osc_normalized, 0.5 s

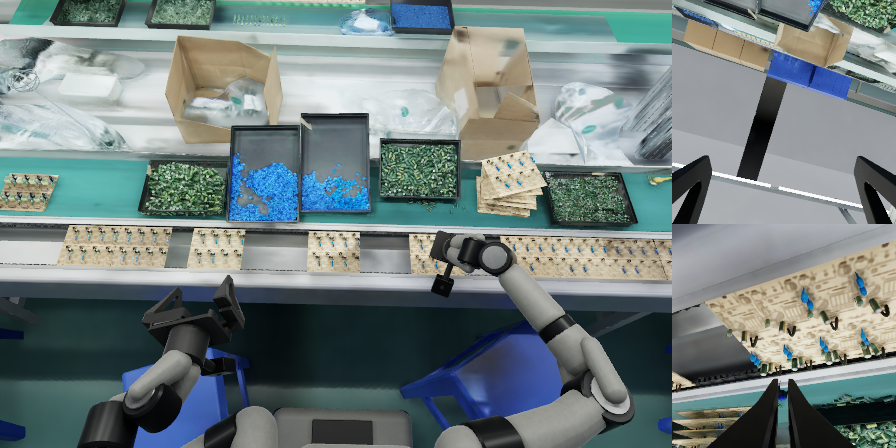R 508 -246 53, 39 -15 -91, 34 94 -1, 6. L 277 255 380, 93 3 -37, -15 94 -30, 89. Camera 42 46 1064, 47 0 -88, 3 -100 2

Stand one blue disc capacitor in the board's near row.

[-0.121, -0.027, -0.116, -0.227, 0.014, 0.210, 0.97, 0.000, 0.000, 0.000, 0.000, 0.000, 0.000, -0.98]
